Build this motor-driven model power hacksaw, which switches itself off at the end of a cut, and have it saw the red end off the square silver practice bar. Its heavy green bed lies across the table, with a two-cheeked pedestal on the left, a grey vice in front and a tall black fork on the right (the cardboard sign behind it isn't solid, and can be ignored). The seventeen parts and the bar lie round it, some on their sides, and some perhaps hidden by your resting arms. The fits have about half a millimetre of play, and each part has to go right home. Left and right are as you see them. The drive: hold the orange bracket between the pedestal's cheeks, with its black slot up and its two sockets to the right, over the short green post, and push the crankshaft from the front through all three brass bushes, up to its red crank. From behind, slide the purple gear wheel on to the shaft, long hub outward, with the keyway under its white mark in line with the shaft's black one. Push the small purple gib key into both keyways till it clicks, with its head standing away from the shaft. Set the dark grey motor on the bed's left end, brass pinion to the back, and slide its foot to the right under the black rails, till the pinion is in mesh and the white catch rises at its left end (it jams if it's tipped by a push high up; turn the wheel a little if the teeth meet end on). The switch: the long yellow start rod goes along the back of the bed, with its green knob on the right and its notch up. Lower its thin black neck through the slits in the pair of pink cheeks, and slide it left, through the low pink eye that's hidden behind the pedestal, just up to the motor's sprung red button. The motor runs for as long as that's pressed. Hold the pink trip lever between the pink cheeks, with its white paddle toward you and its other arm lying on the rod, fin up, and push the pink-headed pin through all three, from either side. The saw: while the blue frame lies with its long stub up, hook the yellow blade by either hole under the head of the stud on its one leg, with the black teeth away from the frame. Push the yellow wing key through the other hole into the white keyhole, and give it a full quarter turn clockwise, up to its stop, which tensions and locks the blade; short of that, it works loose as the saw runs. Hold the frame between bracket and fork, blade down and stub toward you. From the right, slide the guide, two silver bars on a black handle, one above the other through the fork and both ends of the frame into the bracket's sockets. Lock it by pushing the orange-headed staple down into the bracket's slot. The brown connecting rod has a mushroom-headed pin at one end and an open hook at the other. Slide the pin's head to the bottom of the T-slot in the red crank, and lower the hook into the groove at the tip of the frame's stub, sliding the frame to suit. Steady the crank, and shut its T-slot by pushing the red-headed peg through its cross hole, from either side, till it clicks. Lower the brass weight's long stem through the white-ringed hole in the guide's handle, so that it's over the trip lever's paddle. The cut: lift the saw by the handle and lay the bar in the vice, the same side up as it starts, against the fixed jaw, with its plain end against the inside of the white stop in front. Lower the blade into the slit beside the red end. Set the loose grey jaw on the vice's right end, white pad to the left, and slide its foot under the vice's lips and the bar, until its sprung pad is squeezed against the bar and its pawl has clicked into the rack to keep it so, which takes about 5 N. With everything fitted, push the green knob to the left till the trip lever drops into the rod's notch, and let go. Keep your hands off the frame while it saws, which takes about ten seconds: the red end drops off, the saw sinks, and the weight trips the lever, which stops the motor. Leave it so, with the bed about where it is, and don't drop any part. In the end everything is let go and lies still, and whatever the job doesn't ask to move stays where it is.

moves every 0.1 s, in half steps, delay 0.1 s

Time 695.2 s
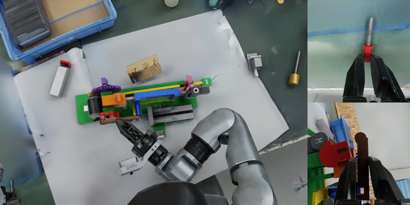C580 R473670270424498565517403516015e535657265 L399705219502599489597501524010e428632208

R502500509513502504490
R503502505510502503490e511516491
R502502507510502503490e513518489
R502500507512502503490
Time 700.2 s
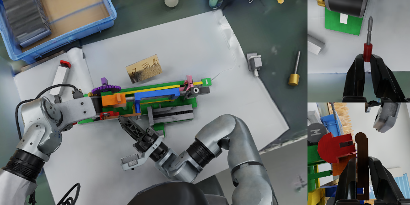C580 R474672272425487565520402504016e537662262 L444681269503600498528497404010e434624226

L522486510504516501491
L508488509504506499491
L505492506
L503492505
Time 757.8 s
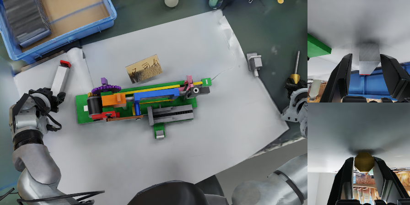C580 R600705305515571569402499522024e579633253 L425703295513585552403499525039e441641238

hold
hold
L498502499501498498460
L498502499501498498460
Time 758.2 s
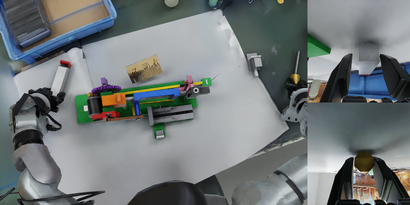C580 R600705305515571569402499522024e579633253 L425703295513585552403499525025e441641238

L499502498500498500475
L499502498500500500475
L501502498500500500475
hold
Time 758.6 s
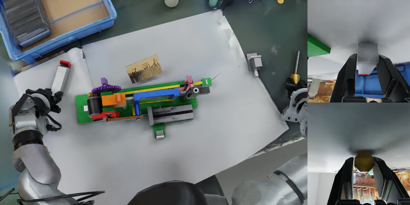C580 R600705305515571569402499522024e579633253 L425703295513584552403500525026e441641238

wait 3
R500482500
R498466499
R491440518502504501490
R483428537503508503490
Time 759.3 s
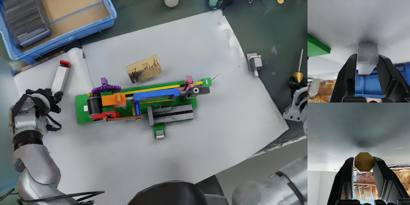C580 R600701306516570569403499524024e580630252 L425703295513584552403500525026e441641238

R476426547506520508490
R472432548509528511490
R467442543510534515490
R469448537512538518490
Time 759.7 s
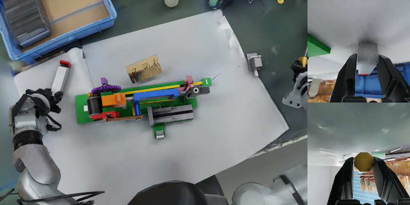C580 R598688314523568570407495536024e580623250 L425703295513584552403500525026e441641238

R466456530511538520490
R465458527510538522490
R463460527510536524490
R459462526509536526490
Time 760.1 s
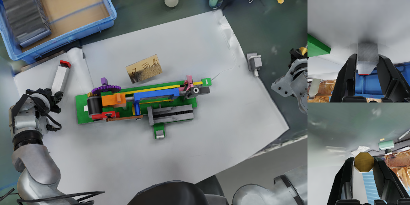C580 R594681317534568565420484558024e579621250 L425703295513584552403500525026e441641238

R457468521507532527490
R455472518507530527490
R464476517507520521490
R460478516505518520490
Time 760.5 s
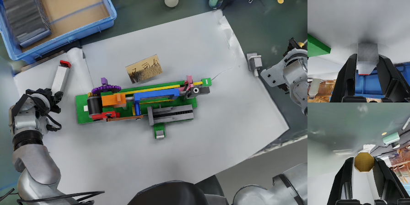C580 R590678319538572558437474573024e578620252 L425703295513584552403500525026e441641238

R458476515504520524490
R458476517504518522490
R459478513504518522490
R457478513502518523490
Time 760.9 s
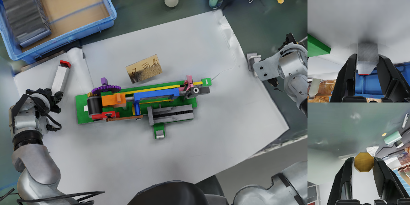C580 R585677319537578551452469582024e576620254 L425703295513584552403500525026e441641238

R455478512502514523490
R452478513501512525490
R453478511501514525490
R451478511501514527490
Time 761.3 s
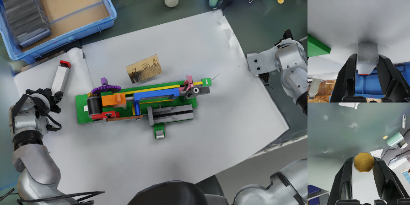C580 R580676318533583545464467587024e575620255 L425703295513584552403500525026e441641238

R449478510501512527490
R449478510501510527490
R447478510499508527490
R457480511500506521490
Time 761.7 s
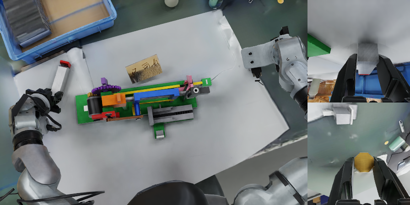C580 R574675317524589538479466592024e574619257 L425703295513584552403500525026e441641238

R457480511500504521490
R454478508500504523490
R446476507501504527490
R452478509502502523490
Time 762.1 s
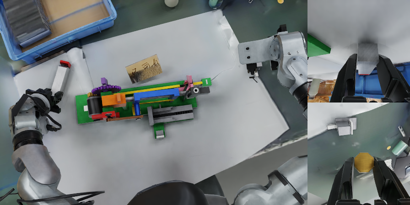C580 R570674317518592534487468594024e573619257 L425703295513584552403500525026e441641238

R452478507500502521490
R450476507500500523490
R446476505499502527490
R450476507499500525490
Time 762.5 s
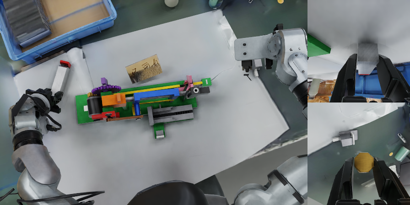C580 R564673316507595529496471596024e572619258 L425703295513584552403500525026e441641238

R448476506499498525490
R446474505499498525490
R445474503499496527490
R447474503499496525490
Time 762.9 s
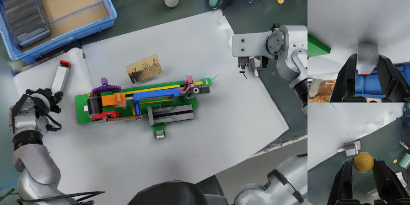C580 R560672315497597525502475597024e572619258 L425703295513584552403500525026e441641238

R447472503499496525490
R448472502499496525490
R444470500499494527490
R444470499499494527490
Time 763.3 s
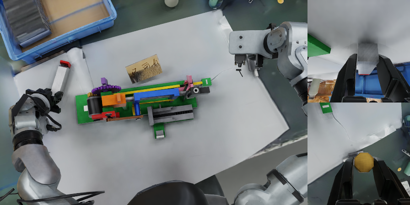C580 R554670313486597521506480598024e572619259 L425703295513584552403500525026e441641238

R446470499499492527490
R447470497499492527490
R447470497499492527490
R450472494497492524490
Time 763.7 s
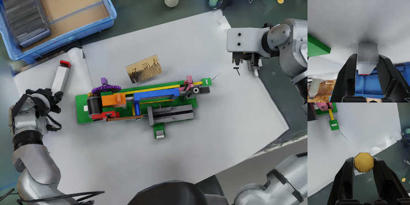C580 R548668312472594516508485599024e571619259 L425703295513584552403500525026e441641238

R450472492497490524490
R450472492499490527490
R448472491499488527490
R451470490499488527490
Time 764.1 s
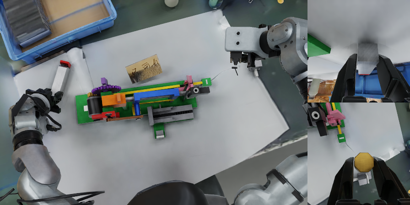C580 R543666310462592512507490599024e571619259 L425703295513584552403500525026e441641238

R451468488499488527490
R452468486499488527490
R454466487499488527490
R454466485499488525490
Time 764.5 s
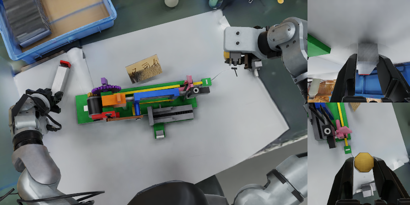C580 R537663307449586506505495600024e572619259 L425703295513584552403500525026e441641238

R455466483501486525490
R456466481501486525490
R456468479501484527490
R456466479501484527490
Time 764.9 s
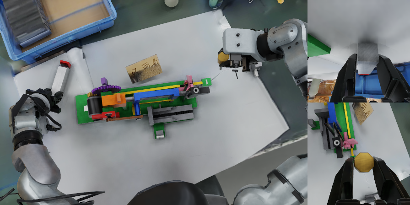C580 R533661304439579501501499600024e573620258 L425703295513584552403500525026e441641238

R465470486503486520490
R467470484503486518490
R470474483503488518490
R469474479503486520490
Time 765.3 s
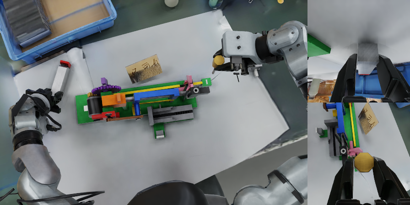C580 R530660301433574497497501600024e573620257 L425703295513584552403500525026e441641238

R468474480503486520490
R470472483503488518490
R471472483504488516490
R476476489504490514490
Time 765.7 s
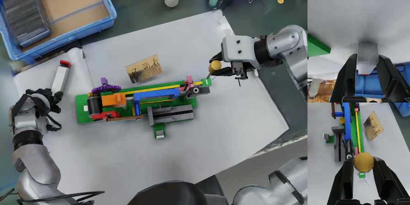C580 R528658298428569493493503600024e574620257 L425703295513584552403500525026e441641238

R479480488505492512490
R481480488505492510490
R481482486505492510490
R481482488505492510490
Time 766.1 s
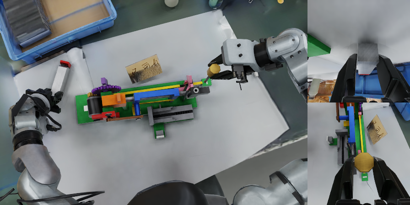C580 R527658296427567491491503600024e575620256 L425703295513584552403500525026e441641238

R482482489505492510490
R482482491505492510490
R482484491505494510490
R482482491506494508490
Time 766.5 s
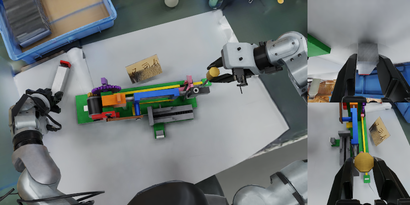C580 R527658294425565490489503599024e576620255 L425703295513584552403500525026e441641238

R482482491506494508490
R484484491506492508490
R484484491505492510490
R484484489505494510490
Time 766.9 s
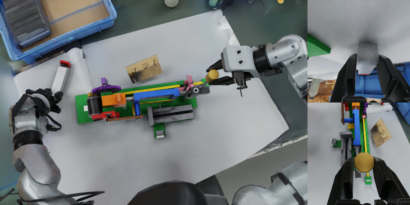C580 R526658293424565489488503599024e576620254 L425703295513584552403500525026e441641238

R484484489504494507490
R484486489504494507490
R484486491504494507490
R485486494504494507490
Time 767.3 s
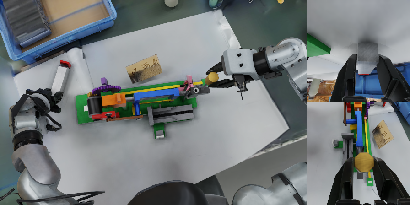C580 R526659291423563488487503599024e577620253 L425703295513584552403500525026e441641238

R486484498505494506490
R486484498505494506490
R485484500505496506490
R485484500507496506490
R486484498505496506490
R486484498505494506490
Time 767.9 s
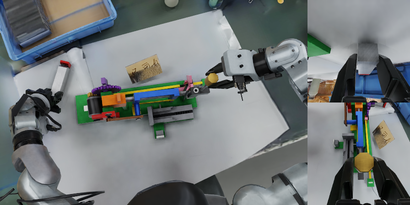C580 R526659291423563488487503599024e577620253 L425703295513584552403500525026e441641238

R486484498505494506490
R487484501505496506490
R487484501505496506490
R487484501505496506490
R485484500505496506490
R486484498505494506490
R486484498505494506490
R486484498505494506490
R486484498505494506490
R485484500505496506490
R487486501505496506490
R492490500505496504490
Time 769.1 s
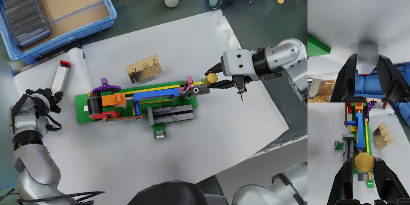C580 R525658291423562488486502599024e577620253 L425703295513584552403500525026e441641238

R492490500
R494492500
R494492500
R494492500
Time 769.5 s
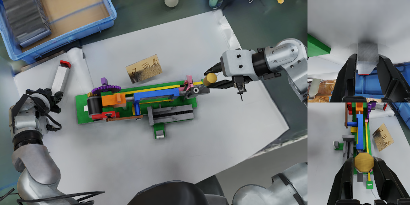C580 R525658291422562488486501599024e577620253 L425703295513584552403500525026e441641238

R496492501
R496492501
R496492501 L500484500
R496492501 L500466500
R494492500 L507430504503500497490
R494492500 L512398516511500497490
R496492501 L536384525521500493490
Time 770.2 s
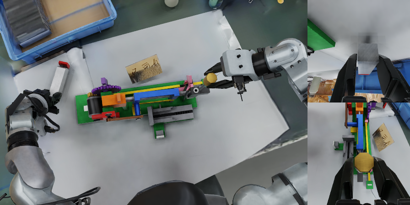C580 R525658291422562488485501599024e577620253 L425697294513585551403501523026e439635236

R496492501 L557392525524498488490
R496492501 L581398530530496482490
R496492501 L595396538536494477490
R496494501 L608398537537490473490
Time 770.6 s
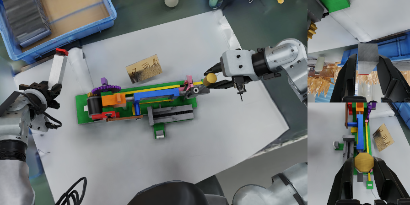C580 R525658290423562488485502599024e577620253 L432680296515578561402504519026e436623229

R496492501 L613398535535486471490
R496492501 L619400526530482467490
R496492501 L623400521526482466490
R496492501 L596420515520486473490e498496491
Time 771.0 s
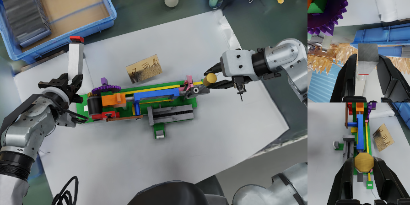C580 R525658290423562488485502599024e577620253 L450668299518566573402516510026e435619224

R496492501 L566438511514492481490e499500496
R496494501 L545446509512494487490
R496494501 L543448508512494489490
R498494501 L541450508510494488490
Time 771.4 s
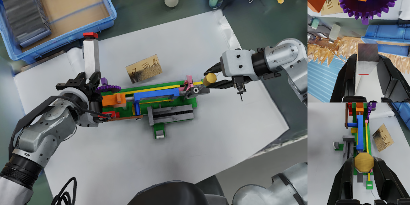C580 R525657290422562488485501599024e577620253 L461663297519564575403525503026e435618223

R498496501 L541448510512494487490
R496494501 L541448508512496487490
R496496501 L535454508512496489490
R496496501 L536454506509496490490
